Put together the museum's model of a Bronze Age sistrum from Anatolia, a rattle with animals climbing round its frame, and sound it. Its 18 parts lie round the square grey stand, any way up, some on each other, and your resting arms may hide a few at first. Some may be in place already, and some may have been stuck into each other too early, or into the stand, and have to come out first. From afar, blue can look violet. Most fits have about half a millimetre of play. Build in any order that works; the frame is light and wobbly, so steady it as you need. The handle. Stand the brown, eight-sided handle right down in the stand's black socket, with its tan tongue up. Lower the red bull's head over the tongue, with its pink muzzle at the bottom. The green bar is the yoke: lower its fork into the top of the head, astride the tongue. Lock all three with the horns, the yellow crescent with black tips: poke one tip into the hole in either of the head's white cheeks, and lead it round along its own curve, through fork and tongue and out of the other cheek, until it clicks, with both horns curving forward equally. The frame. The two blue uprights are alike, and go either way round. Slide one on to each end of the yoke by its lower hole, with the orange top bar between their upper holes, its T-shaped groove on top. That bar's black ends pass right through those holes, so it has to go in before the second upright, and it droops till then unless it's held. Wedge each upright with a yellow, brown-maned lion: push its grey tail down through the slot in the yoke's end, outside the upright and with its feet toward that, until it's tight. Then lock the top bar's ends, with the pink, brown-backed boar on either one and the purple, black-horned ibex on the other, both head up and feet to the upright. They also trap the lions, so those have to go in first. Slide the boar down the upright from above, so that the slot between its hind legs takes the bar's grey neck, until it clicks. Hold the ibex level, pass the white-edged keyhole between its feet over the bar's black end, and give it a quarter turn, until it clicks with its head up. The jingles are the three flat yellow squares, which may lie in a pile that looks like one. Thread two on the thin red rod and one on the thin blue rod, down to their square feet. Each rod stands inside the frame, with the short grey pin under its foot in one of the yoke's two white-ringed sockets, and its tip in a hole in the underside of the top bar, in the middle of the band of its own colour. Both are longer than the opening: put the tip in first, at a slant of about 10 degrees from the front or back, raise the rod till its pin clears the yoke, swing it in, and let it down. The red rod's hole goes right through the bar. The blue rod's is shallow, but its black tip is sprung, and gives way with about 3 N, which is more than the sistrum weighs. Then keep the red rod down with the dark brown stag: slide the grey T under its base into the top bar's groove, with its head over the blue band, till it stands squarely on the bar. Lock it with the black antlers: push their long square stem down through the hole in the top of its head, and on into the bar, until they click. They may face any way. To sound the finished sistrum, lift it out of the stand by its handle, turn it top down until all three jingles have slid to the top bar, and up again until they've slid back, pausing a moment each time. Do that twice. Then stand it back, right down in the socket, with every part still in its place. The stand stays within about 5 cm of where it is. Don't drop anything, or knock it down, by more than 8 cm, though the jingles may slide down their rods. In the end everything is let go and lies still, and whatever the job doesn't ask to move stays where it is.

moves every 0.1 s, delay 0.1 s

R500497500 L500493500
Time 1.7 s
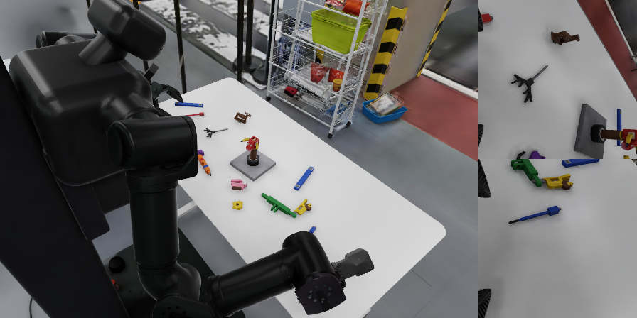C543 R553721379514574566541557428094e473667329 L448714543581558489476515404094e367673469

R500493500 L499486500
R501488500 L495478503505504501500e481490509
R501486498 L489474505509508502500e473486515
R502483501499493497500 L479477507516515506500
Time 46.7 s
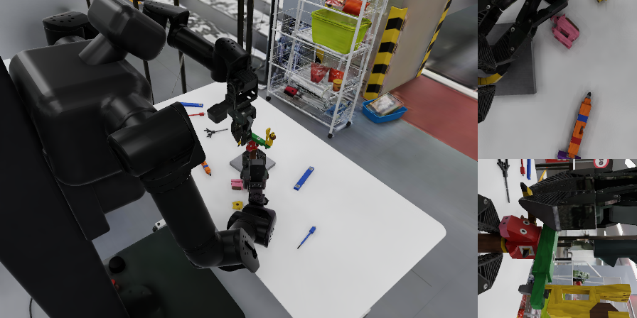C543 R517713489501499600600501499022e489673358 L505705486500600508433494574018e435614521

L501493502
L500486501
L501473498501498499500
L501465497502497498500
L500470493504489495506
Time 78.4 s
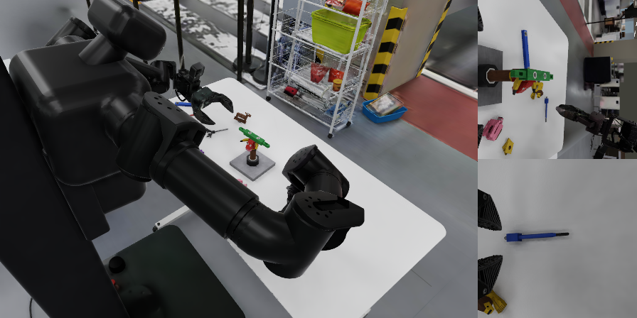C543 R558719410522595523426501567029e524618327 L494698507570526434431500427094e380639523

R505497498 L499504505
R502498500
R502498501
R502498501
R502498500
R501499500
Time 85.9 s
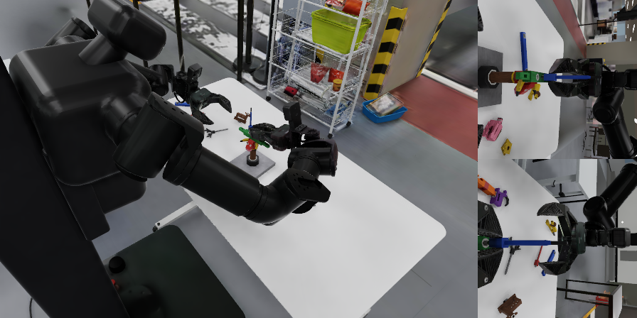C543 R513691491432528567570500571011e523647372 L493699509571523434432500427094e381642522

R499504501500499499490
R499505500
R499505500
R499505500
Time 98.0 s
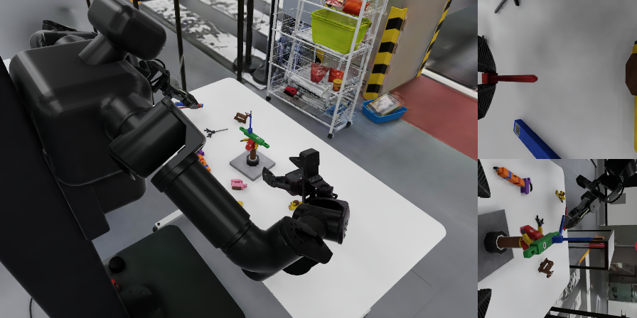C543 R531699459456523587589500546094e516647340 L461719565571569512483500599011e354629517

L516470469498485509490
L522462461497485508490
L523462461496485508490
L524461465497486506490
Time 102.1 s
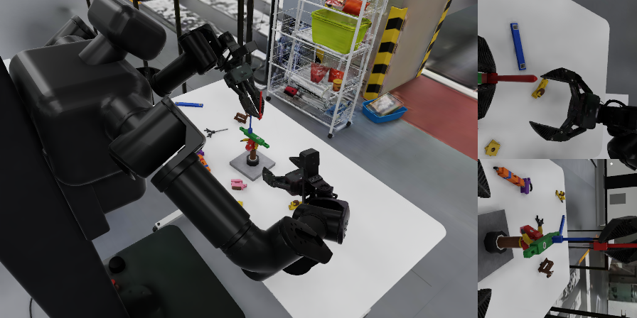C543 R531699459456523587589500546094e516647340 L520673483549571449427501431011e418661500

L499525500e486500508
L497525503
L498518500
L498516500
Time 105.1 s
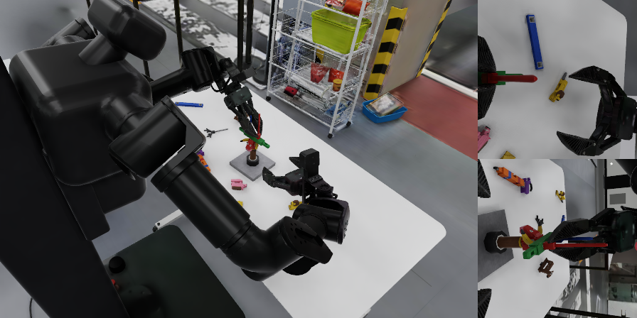C543 R531699459456523587589500546094e516647340 L520694483549571449427501431011e410665499

hold
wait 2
R498502498499497497460 L500501500500500501514
R495503497498494494460 L500501500500500501512
R491505493495489487460 L500501500500500501510
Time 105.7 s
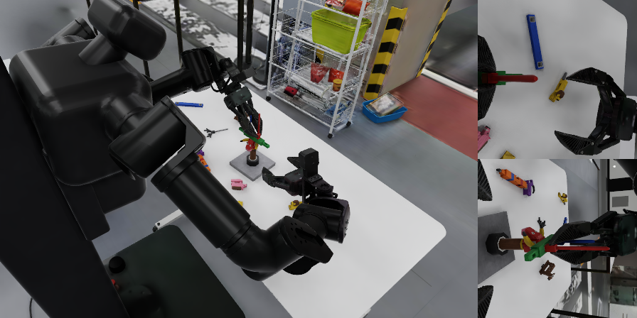C543 R530699458453526584587497549071e517645340 L520694483549571449428500431019e410665499

R486509490493484482474
R483509488491480478489
R480511487490478475500
R480509487491478475500 L497496503
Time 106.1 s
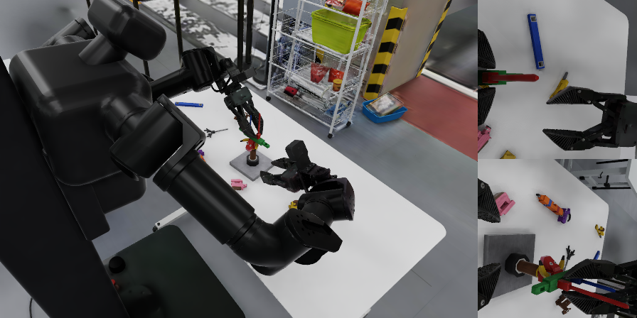C543 R524704454445549568570482569047e521641341 L520694483548571449427500431022e410665499

R479510486490478475500 L494491506
R479510486490477475500 L488480515
R479509487490477476500e505497507 L483472521
R479510487490477475500e503501509 L480466526
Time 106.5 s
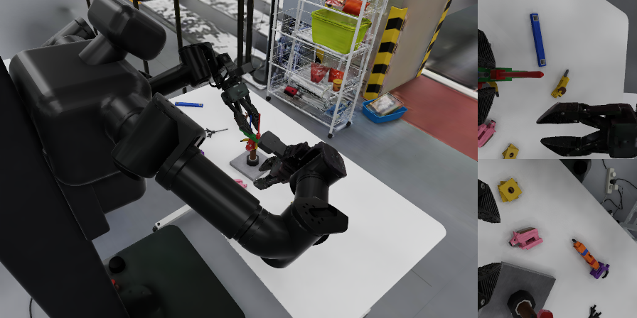C543 R516709447451577540535475590046e524636342 L516690486547571448427499432022e408663502

R478508490491477475500 L478464526
R478508489491477476500 L485472521
R477510488491477476500 L491481514e490487516
R478509489491479478500 L495491506500500499540e492489513
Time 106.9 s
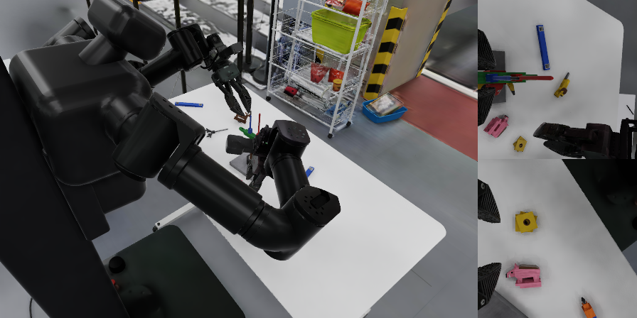C543 R509714441476596514496484599046e525637347 L509678495548571449427499431022e404659508

R479508490492481481500 L498496505501500499540
R486506493495486487500 L499499499500501500540
R489504496497491492500 L500500499500500500540
R497501498498496495500 L500500500500500500533
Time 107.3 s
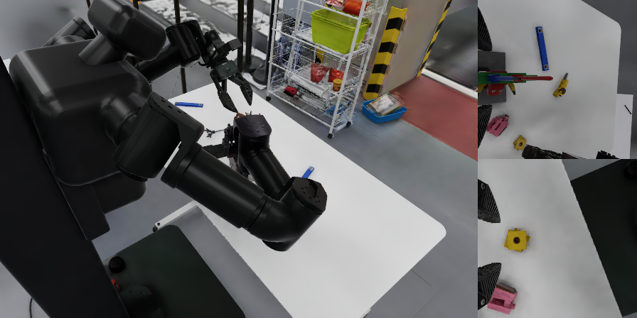C543 R503717437498600501470498596046e526640353 L508677496549571449427500431066e402657511

R497500500 L499500500500500500522e498497504
L499500500500500500510e498497504
hold
hold
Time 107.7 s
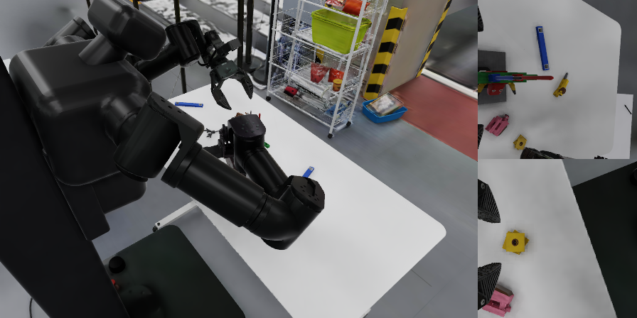C543 R502717437501600500468500595046e525641355 L508677496549571449427500431094e402656511

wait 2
R500507500
R500514500
R499523499
R498528498
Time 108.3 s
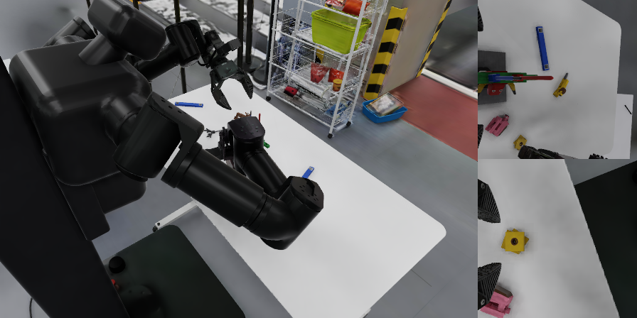C543 R503722437501600501468500595046e525642355 L508677496549571449428500431094e402656511

R498524497
R499518498
R499512499
R499510499
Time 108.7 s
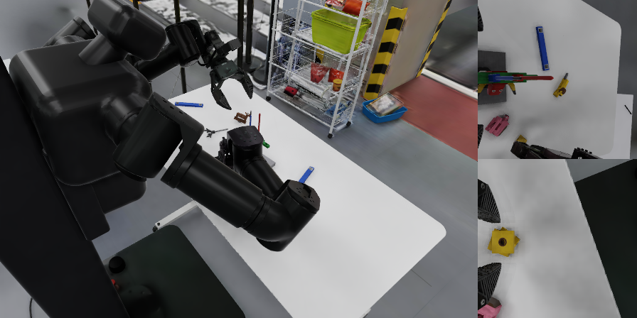C543 R503729437501600500468500595046e524644356 L508677496549571449428500431094e401656512

R499506499
R499503499
R499501500500500501460
R499501500500500501460
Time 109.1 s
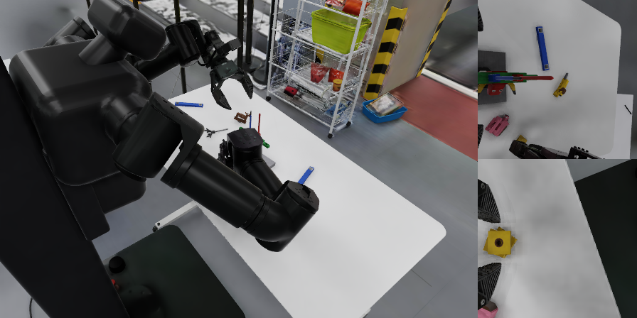C543 R503731437501600500468500595041e523645356 L508677496549571449428500431094e401656512

R499501500500500500464
R499501500500500500474
R499500499500500501474
R499500499500500501474
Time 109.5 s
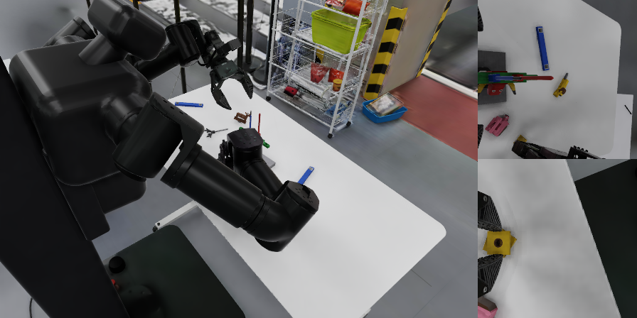C543 R502731437501600500468500595027e523645356 L508677496549571449428500431094e401656512

hold
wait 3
R501494500
R501488500
R501471504500499499490
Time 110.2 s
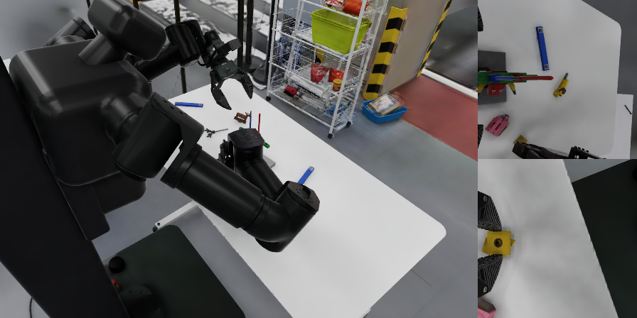C543 R502730436500600500468500595027e524644356 L508677496549571449428500431094e401656512

R503457508501497499490
R507444519502492500490
R511438525502487499490
R513435533503485499490
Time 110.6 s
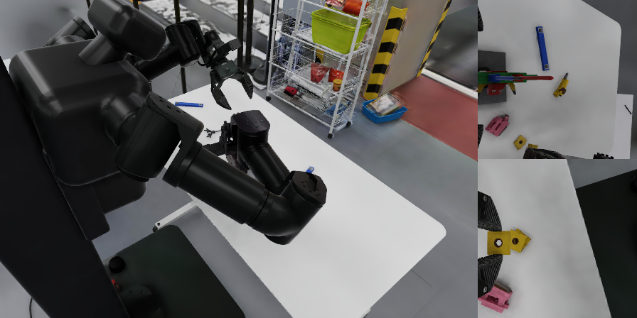C543 R504709441500600499458501591027e528637360 L508677496549571449428500431094e401656512

R513437533502484499490
R516433537502482499490e517459540
R517428541502479499490e515450546
R521435545501477498490
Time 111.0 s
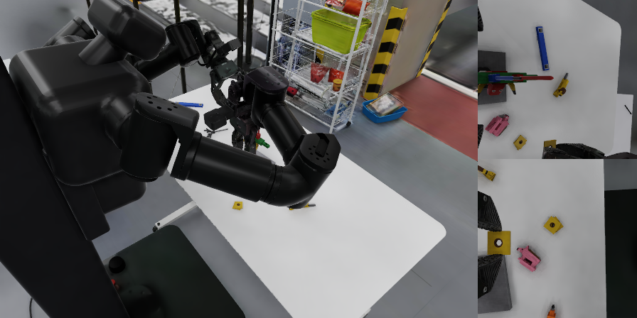C543 R507686452499600500437499578027e533627373 L508677496549571449428500431094e401656512

R520446546501476498490
R520462548501475499490
R520474550501475499490e480463564
R517488543500478499490e474468560
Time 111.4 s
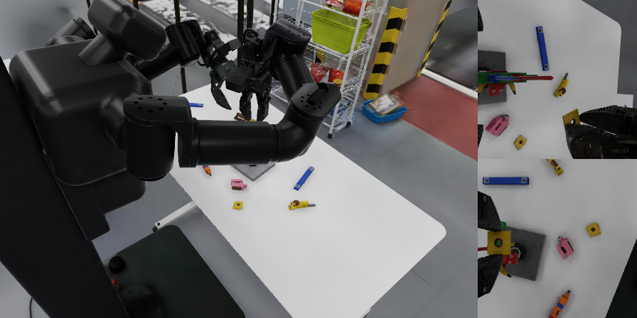C543 R515667471499600501412499548027e531612395 L508677496549571449428500431094e401656512

R517495536500482498490
R511506522500490499490
R506511511500497500490
R503508503e494496507
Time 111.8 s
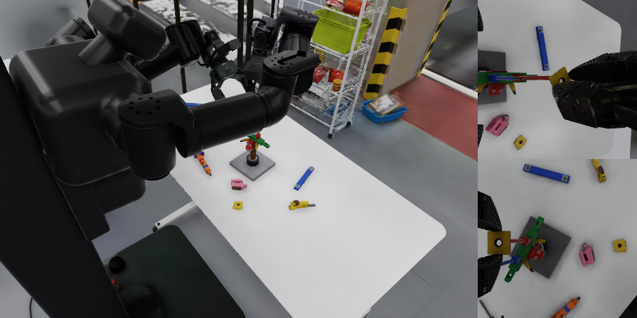C543 R520666483500600501404500528027e521605415 L508677496549571449428500431094e401656512

R499502502e498492503
R503497500
R501499500
hold
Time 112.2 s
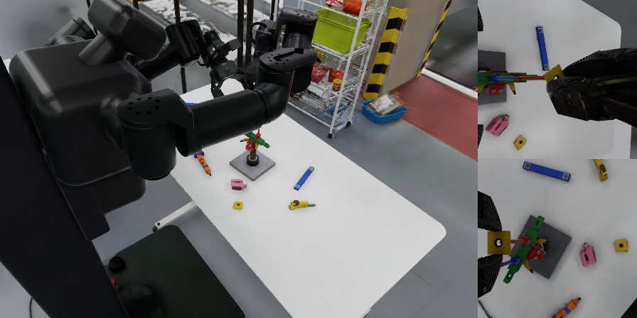C543 R520668484499600501404499527027e520605416 L508677496549571449428500431094e401656512

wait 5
R500500501500502499490
R500500501501504498490
R500501500501503499490
R499503500e504491495
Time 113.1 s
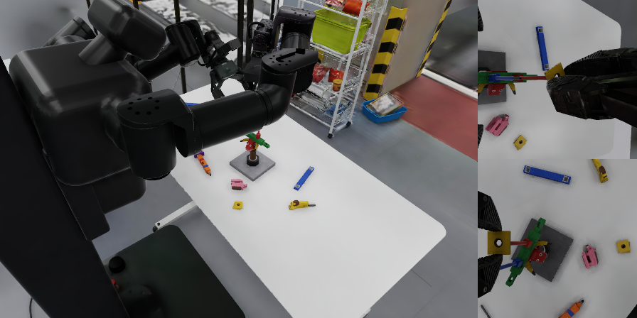C543 R521668484502600502405501530027e521604415 L508677496549571449428500431094e401656512

R499505501e502488497
R505503499
R502504499
R501504500
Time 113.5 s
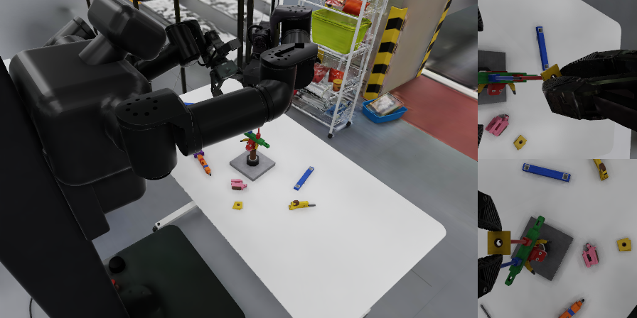C543 R520669484501600502405501530027e522602414 L508677496549571449428500431094e401656512

R500505500
R500504500e502496497
R500503500e502496497
R503503500
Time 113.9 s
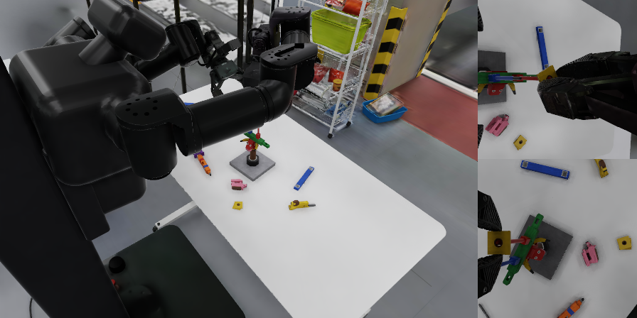C543 R520671484500600502405500530027e522602414 L508677496549571449428500431094e401656512

R501505500
R500504500
R499502501
hold
